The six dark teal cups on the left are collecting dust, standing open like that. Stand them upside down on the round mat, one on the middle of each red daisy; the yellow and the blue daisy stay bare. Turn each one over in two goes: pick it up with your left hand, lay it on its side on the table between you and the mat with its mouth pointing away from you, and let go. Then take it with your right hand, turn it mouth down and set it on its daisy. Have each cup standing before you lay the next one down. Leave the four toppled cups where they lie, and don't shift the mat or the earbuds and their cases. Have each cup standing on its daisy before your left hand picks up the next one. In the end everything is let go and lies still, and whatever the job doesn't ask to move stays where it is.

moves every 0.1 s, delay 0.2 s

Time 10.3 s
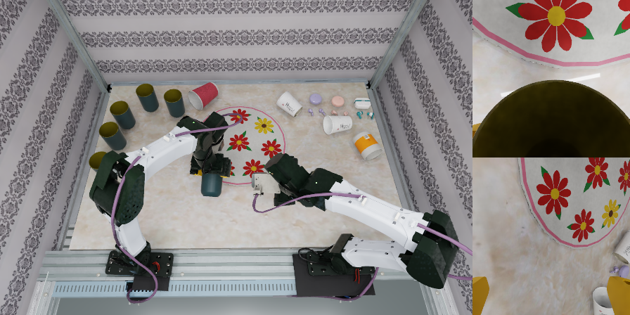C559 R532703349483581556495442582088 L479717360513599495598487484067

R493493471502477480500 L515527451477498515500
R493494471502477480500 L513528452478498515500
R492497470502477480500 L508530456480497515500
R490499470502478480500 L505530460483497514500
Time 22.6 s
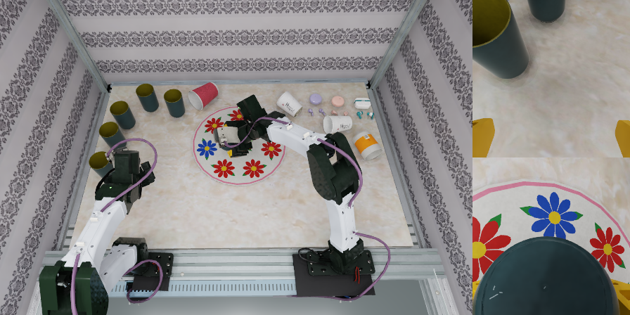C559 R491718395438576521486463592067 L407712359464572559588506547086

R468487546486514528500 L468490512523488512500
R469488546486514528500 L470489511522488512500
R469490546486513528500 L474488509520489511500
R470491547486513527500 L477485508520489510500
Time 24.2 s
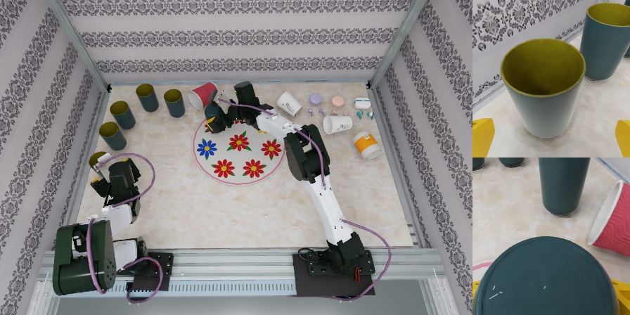C559 R475722424417548529533500594067 L390716365439543567574501567086

R496506501501498504521 L495494496504497503500
R497502502502498504521 L496493498504498502500
R498495501501499502514 L497493500503499501500
R499488501 L499495500
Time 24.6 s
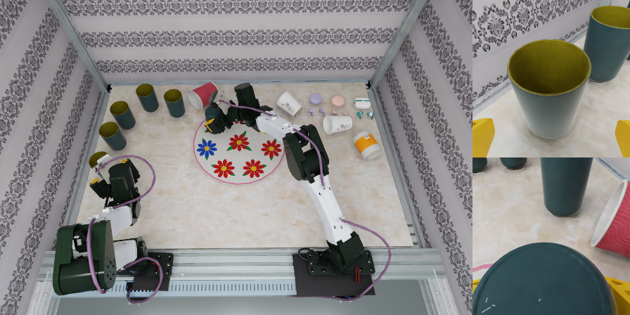C559 R474723424415545528532501595080 L389715364438541567573501568086

R503475500 L500497500
R506465500
R508458500
R508452499
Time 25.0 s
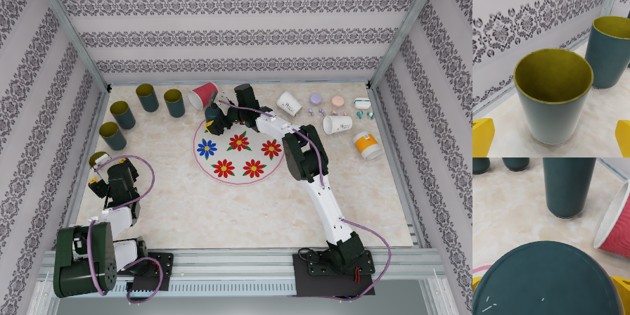C559 R473724424414544527531502595087 L389714364437539567573500569086

R506449499503500501500
R505443499505500502500
R504442499506500502500
R505445499505500502500
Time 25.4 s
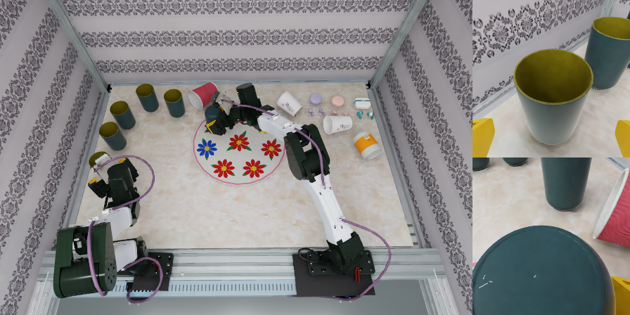C559 R476723424415546526532505595087 L389714364437538567573500569086

R506449498505500501500
R506453497504500501500
R506454497504500500500
R506454496504500500500
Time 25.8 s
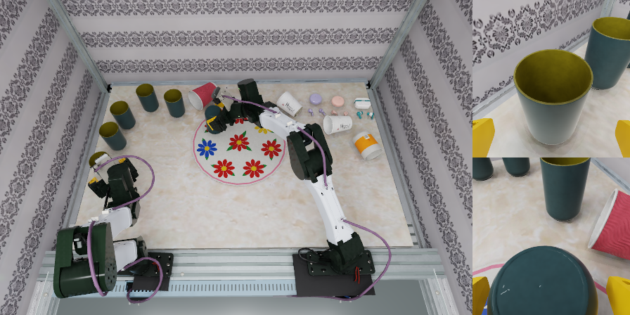C559 R476718424415545526532504595087 L389714364437538567573500569086

R506456497504500500500
R505458497504500501500
R504460498505500501500
R503461498505500501500
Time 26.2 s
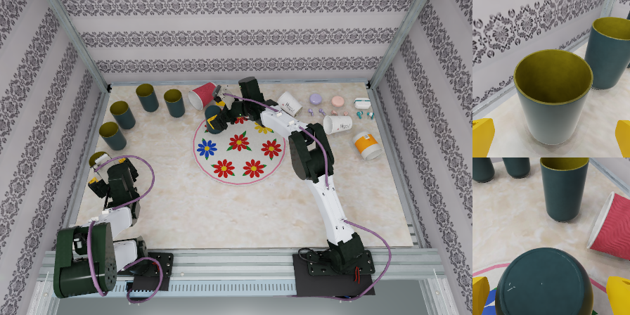C559 R477716424415545526532505595087 L389714364437538567573500569086

R503461497505500501500
R502461497505500501500
R502464498505500501500
R502474499504500500500
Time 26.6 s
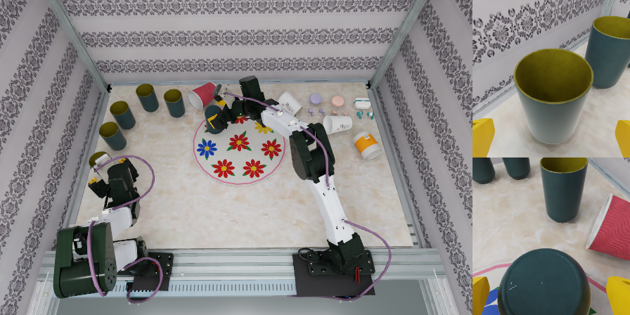C559 R478714424415545526532505595087 L389714364437539567573500569086

R501488500
hold
R500505502
R499503503
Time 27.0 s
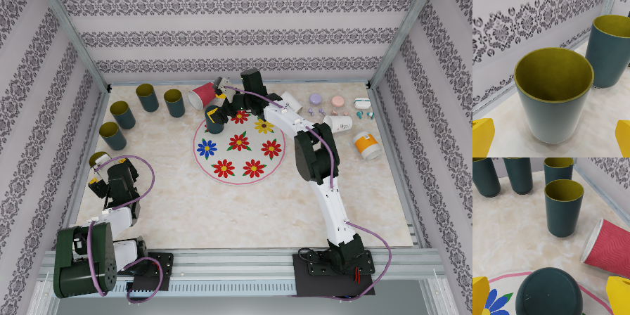C559 R478705423414543528532502595087 L389714364437539567573500569086

R499501503
R499502503
R499504502
R500505502
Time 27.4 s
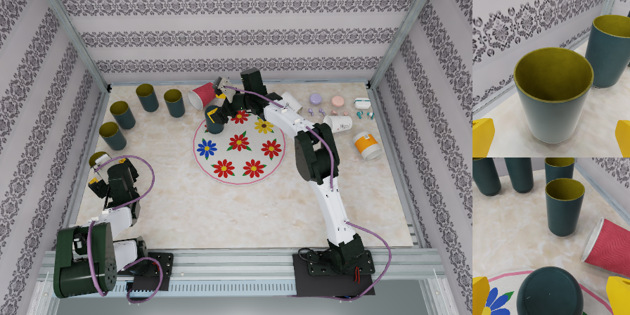C559 R478705423414543527531501595087 L389714364437539567573500569086

R500505502
R500505501
R499505501
R499505501 L494503507
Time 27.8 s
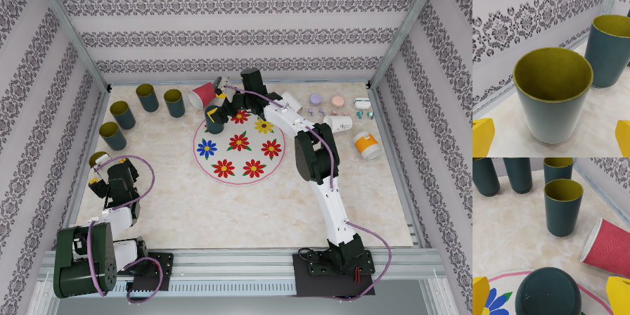C559 R478705423414544528532501595087 L389714364437539567573500568086

R499505501 L487507513
R499505500 L479510523
R499505500 L476505533504501502500
R499505500 L478493540509503503500
R499505500 L481487541511503504500
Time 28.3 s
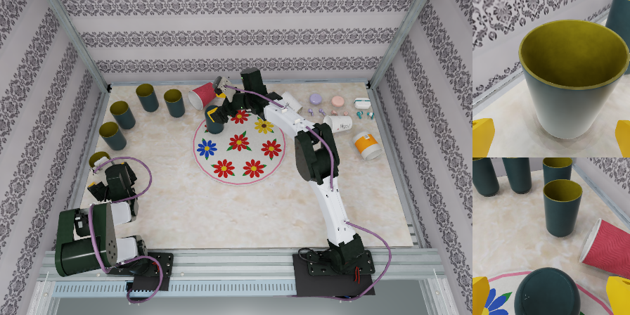C559 R478704423415543528532501595087 L384722364436546562571504570086

R499504500 L486483533511503504500
R499502500 L490485527509503503500
L494486519507502503500
L497489515506502502500
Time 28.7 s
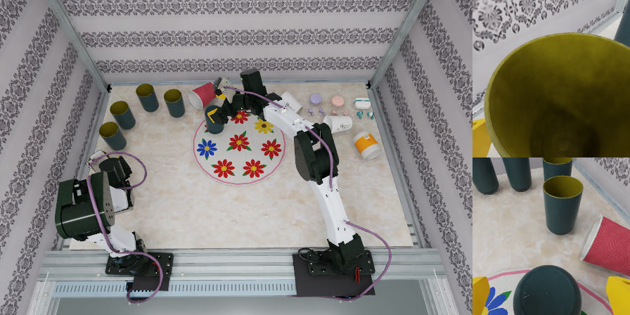C559 R478706423415544528532501595087 L378724372436544563571503570086

L498490512505501502494
L498491511504501502494
L498492510504501502488
L498491510504501502488
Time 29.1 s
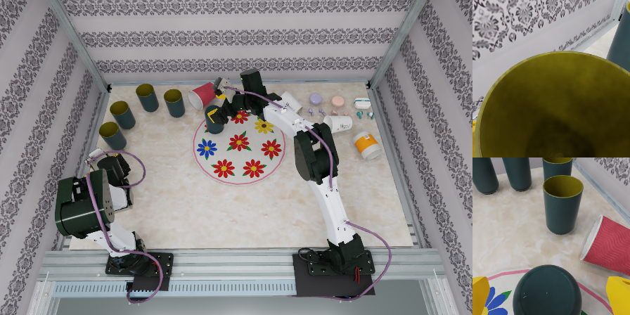C559 R478706423415544528532501595087 L378722373436542565572502570083

L498483508504501501488
L499476505503500501488
L499464502502500501488
L500456500501500501494
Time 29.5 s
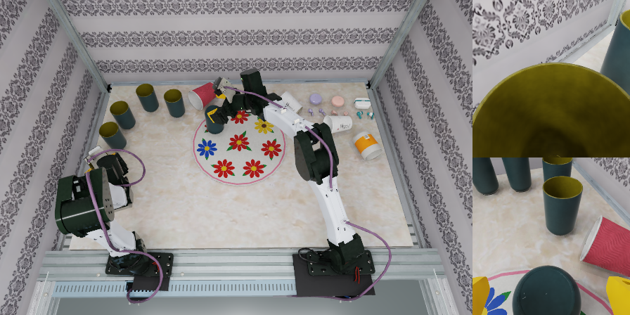C559 R478706424415544528532501595087 L377720375436540566572501569068

L500463498499500500494
L500478496496500499494
L501498493493500498504
L502507493492500497500
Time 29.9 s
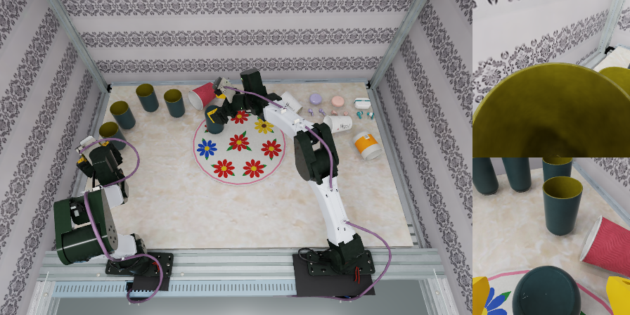C559 R478706424415544528532501595087 L377705378436533569573498569068

L501505495495500498500
L501499497
L500495499
L500494499
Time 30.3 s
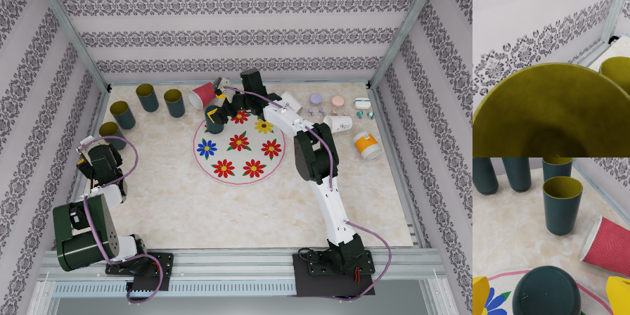C559 R478706424415544528532501595087 L377707376436539567573501569068

L500494500
L500495500
L500498500
hold
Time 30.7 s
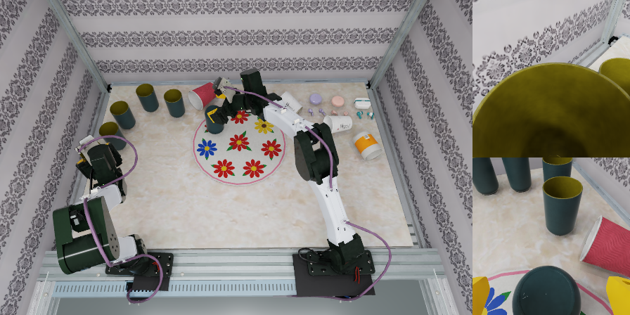C559 R478706424415544528532501595087 L377706376436539567573501569068

hold
hold
hold
R504500495501499499500 L507500497498501498500
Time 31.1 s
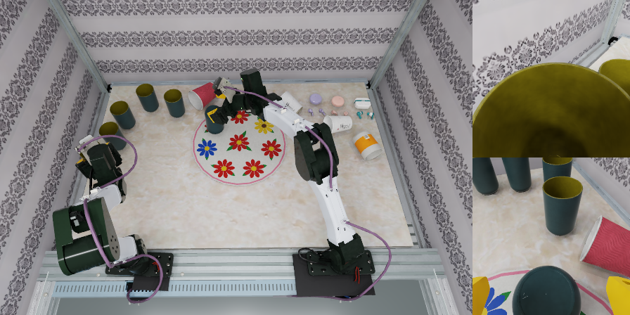C559 R478706424415544528532501595087 L377706376436539567573501569068

R508499490502499498500 L514499495496503497500
R513499482502498496500 L524499492493506495500
R517492476504497494500 L532501491491509493500
R520474473509495494500 L540507489488512490500
R522463471512494494500 L544513486485513488500
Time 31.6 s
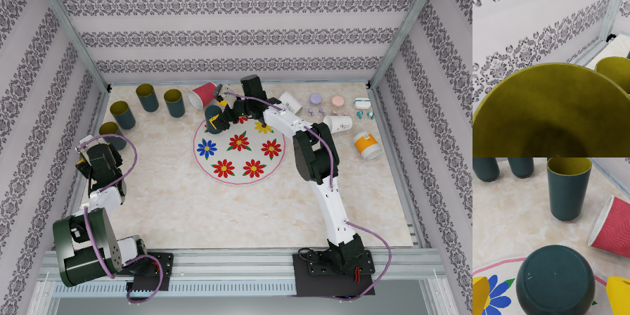C559 R480713420416548526531504595087 L380703374438541567574501567068

R525465467512494493500 L547518483482514486500
R528475464509494490500 L549519481480515486500
R530485462507493488500 L549520479478516486500
R531490461506493487500 L550520477478516486500
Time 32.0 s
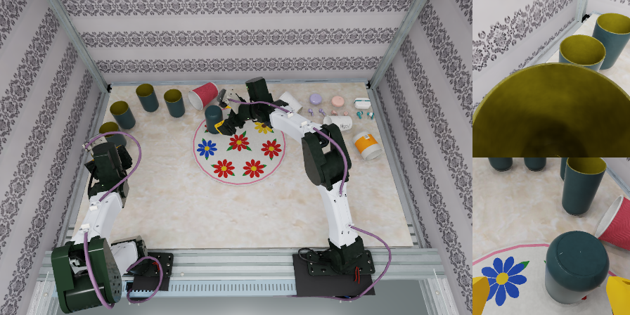C559 R485708412418551526526494596087 L392702372452552570583501556068

R532492459506492487500 L549521476477515486500
R532492458505492486500 L550521474477515487500
R531491458505492486500 L549520473477514487500
R531492457505492486500 L548519472477514488500
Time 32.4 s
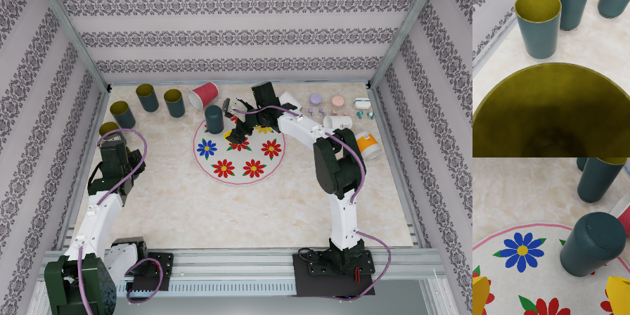C559 R493706402422558523519486597087 L406703368470568567591499541068

R530494456504491486500 L547518472476513489500
R529496455504491486500 L547519472476513490500
R527497455503490485500 L547521471475512491500
R527499453503491485500 L545521470474511492500
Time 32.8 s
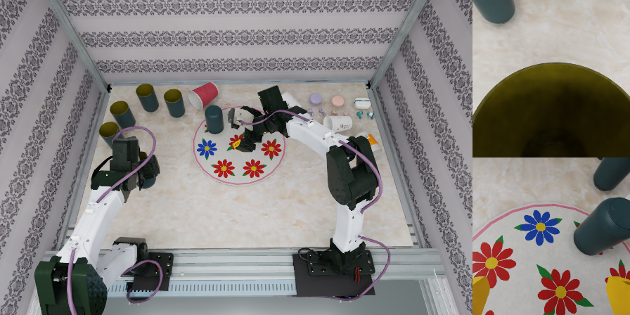C559 R500704393428565522510478597087 L421705363488581557596495526068

R526499453503490485500 L544520470474510494500
R525500450502490485500 L543519471474509495500
R524499450502489485500 L543519470475509496500
R524500450502489484500 L542518469474508497500
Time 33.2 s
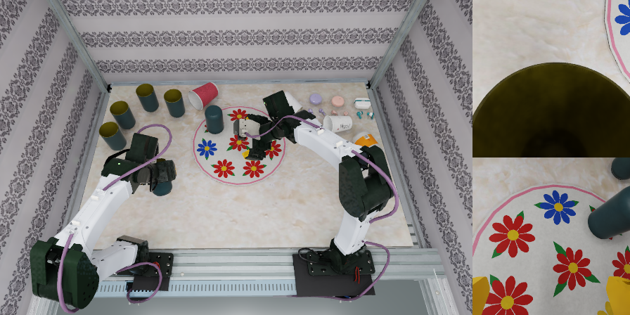C559 R507704383435573521500473596087 L436708358502591542599492513068

R525500449502489484500 L541518469474507499500
R526501449502489484500 L540517469474507500500
R528501448502488484500 L539518469474506502500
R529501449502488484500 L538518468474506504500
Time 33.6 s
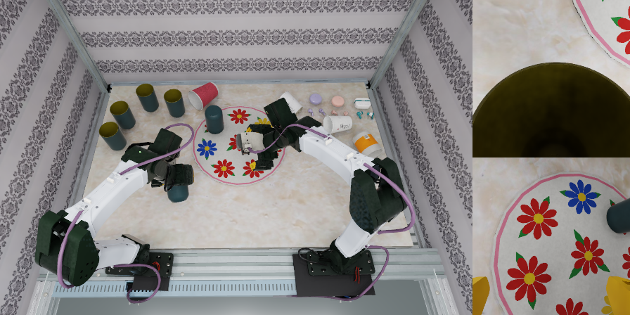C559 R512703373442579519488468594087 L450710354509597523599490503068

R529501448502488483500 L537519468474505505500
R529501447502488483500 L536519467474505506500
R530501446502487483500 L534520467474504508500
R532502446502487483500 L533521466474504509500
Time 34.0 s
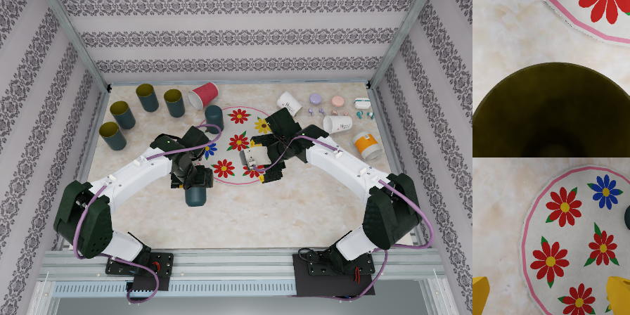C559 R517701362450585519474465590087 L465713350510599506599490495068

R532502447503486484500 L531522466474504510500
R532503447503486484500 L529524466475503511500
R530504449503485484500 L526526467476503512500
R528504451504485484500 L524528467477502512500
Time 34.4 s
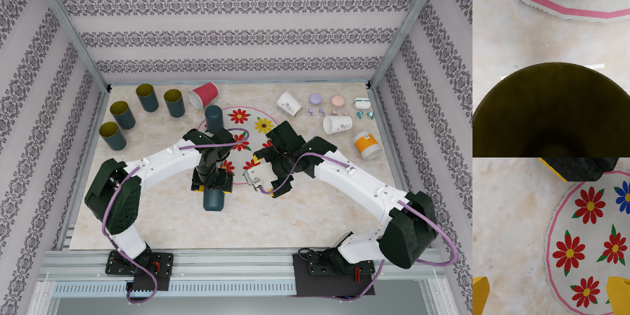C559 R522699350458589519459463584087 L480718347507599489599491490068

R524507454504484484500 L518530468479502512500
R521509457504484484500 L512531468481501512500
R516512462504484484500 L501533471485500512500
R512514466504484484500 L493534475487499511500
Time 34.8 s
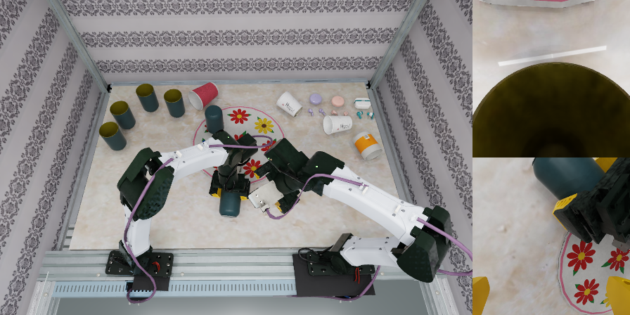C559 R524698338464591519443462573087 L492725344503597477599493486068

R507516470505484484500 L489531479489499509500
R504518472505484483500 L489530481491499508500
R500522476506484482500 L487525480491499508500
R497524480507484481500 L485522479491499509500
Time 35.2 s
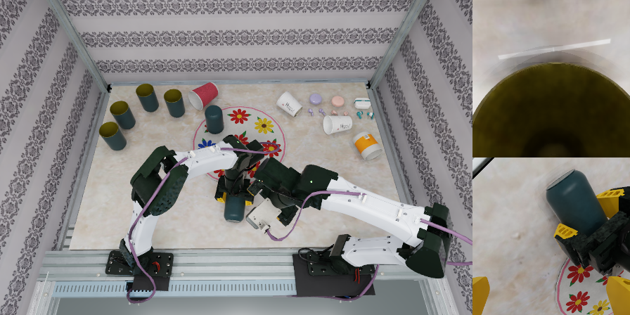C559 R521699329468593519428463559087 L495731342501596472599495486068

R493523485508485482500 L485522479491499509525
R488520489510485484500 L485522479491499509525
R482516494512485487500 L485509479492499509516
R478512497513485489500 L485497480494499509500
